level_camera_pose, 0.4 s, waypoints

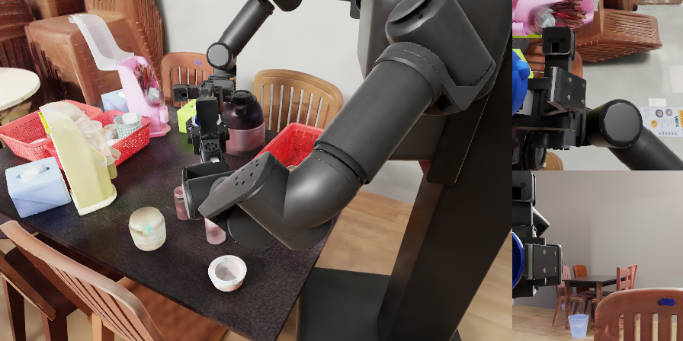R -133 437 876, -8 -1 -100, 0 100 -1, 77. L -130 439 851, -17 0 98, 98 0 17, 60. Camera 700, 0 57 82, 100 0 0
R467609469492499400500600499077 L468610463483500598598500517060

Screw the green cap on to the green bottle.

R477617474494523403498597523078 L469612456478509597597496522048
